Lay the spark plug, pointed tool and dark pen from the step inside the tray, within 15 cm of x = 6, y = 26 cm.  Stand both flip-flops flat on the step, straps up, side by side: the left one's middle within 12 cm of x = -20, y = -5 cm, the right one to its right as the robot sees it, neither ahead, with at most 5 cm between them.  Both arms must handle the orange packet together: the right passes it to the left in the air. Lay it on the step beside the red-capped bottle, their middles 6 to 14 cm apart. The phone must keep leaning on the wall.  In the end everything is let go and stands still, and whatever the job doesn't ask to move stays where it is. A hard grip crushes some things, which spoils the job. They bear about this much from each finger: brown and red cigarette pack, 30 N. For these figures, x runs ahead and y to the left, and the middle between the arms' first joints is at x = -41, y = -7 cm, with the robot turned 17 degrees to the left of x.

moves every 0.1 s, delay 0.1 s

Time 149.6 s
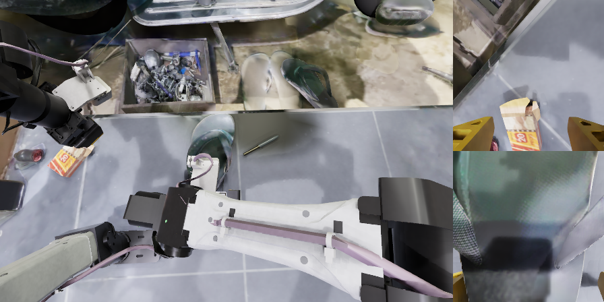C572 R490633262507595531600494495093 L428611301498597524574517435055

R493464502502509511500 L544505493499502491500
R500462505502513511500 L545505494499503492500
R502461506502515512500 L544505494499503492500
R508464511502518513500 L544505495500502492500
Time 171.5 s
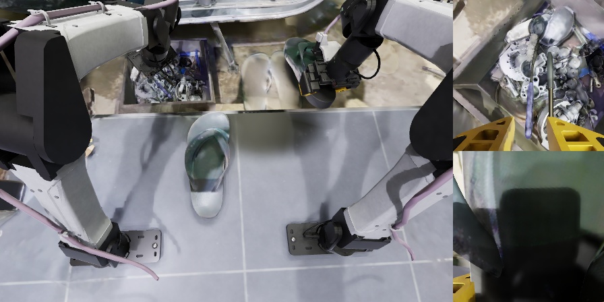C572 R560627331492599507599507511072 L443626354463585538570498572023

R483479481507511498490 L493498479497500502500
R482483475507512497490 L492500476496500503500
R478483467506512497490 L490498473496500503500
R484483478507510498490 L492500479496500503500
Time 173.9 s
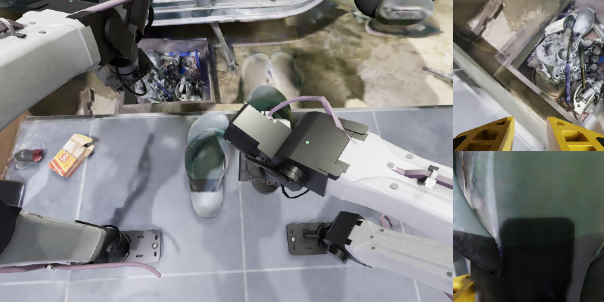C572 R520620273501598521600501495072 L437609333463585538570499571023

R498506481508509500490 L498506499
R497513479509508499490 L498505499
R495517475509506499490 L499505500
R496513486508507500490 L500504500
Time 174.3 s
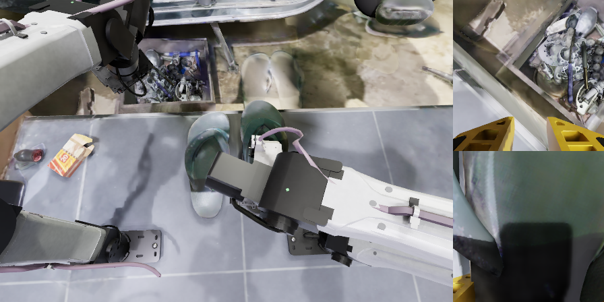C572 R517623263501597524600500494072 L436610332462585537570500572023

R501516494508508500490 L500502500
R504518499508507500490
R505519500508505499490
R506516501507504499490
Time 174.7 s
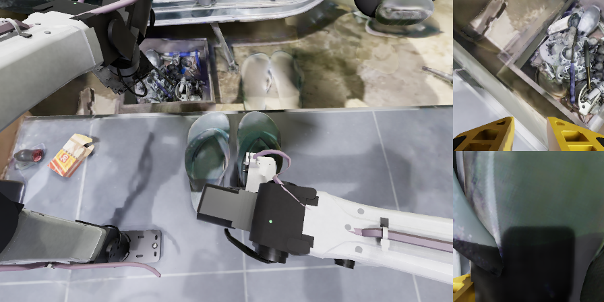C572 R515628259502597526599501490072 L436610332461585536570501572023

R506511504507503499490
R507509505507503499490
R506509506507502499490
R507510506506502499490
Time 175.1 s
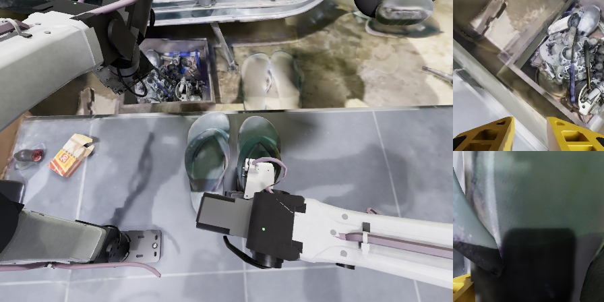C572 R515631258502596527599501489072 L436610332461585536570501572023

R507510506506502499490
R507510506506502499490
R507510506506501499490
R507507507506501499490
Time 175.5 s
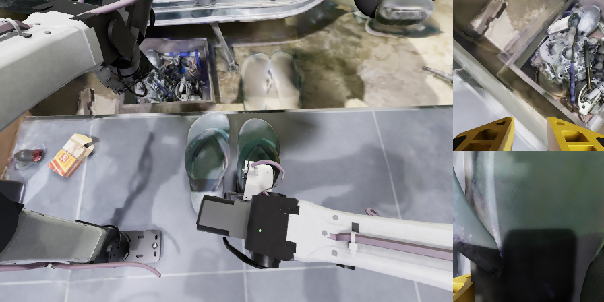C572 R514634258502596527599501488072 L436610332461585536570501572023

R508504507506501499490
R507503507506501499490
R507502507506501499490
R507502507506501499490
R507502507506501499490
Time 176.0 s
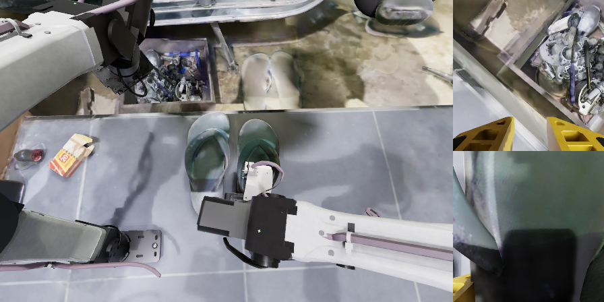C572 R515635258503596528599501488072 L436610332461585536570501572023

R505501506505501500490
R502499504503501500490
R500498503
R500498501
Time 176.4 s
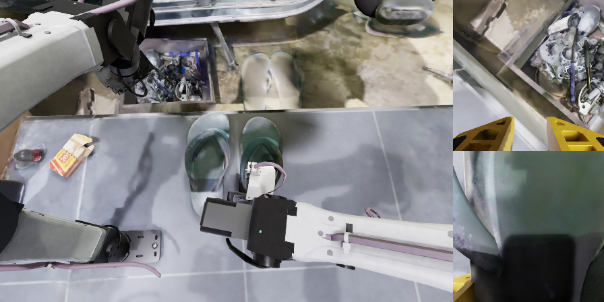C572 R517635259504595532599500487072 L436610332461585536570501572023

R499498500
hold
hold
hold
hold
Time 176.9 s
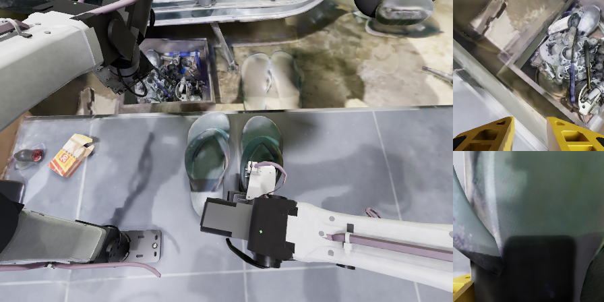C572 R516635259504595532599500487072 L436610332461585536570501572023

hold
hold
R500500500500500501523
R499500500500500501523
R500500500500500500519
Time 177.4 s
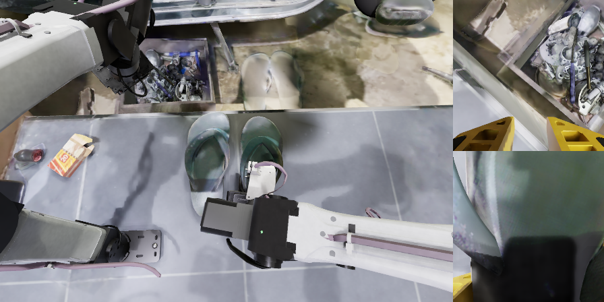C572 R516635260503594533599502487093 L436610332461585536570501572023

R501502499
R501502498
R501502498
R500497497
R501493496
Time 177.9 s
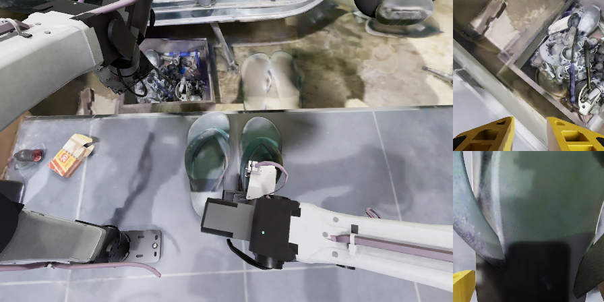C572 R516635260503594533599502487093 L436610332461585536570501572023

R498489496
R494485496
R491482497500500504500
R492481497500500504500
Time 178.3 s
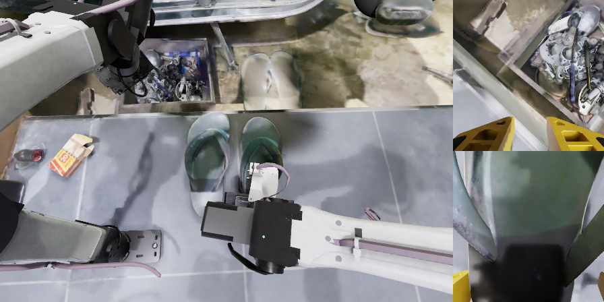C572 R518632258505594533599499488093 L436610332461585536570501572023

R494476497499503505500
R495471497499505507500
R500462501498511511500
R505455504497515515500
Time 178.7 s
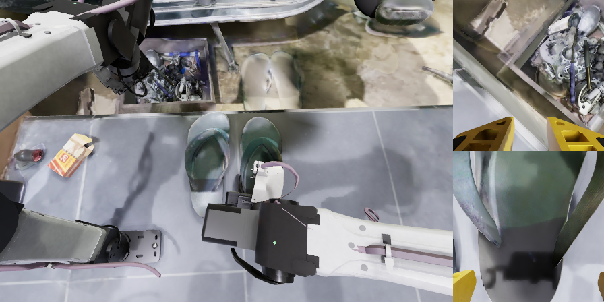C572 R519624258504594533599501484093 L436610332461585536570501572023

R512453511496519517500
R518453517495521518500
R524456522494520517500
R527458524493518516500
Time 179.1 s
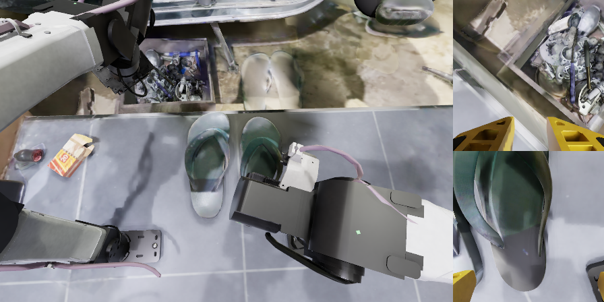C572 R527610264496595530590517460093 L436610332461585536570501572023

R526462524493514515500
R523465521493510514500
R511477511495502510500
R499486503497495507500
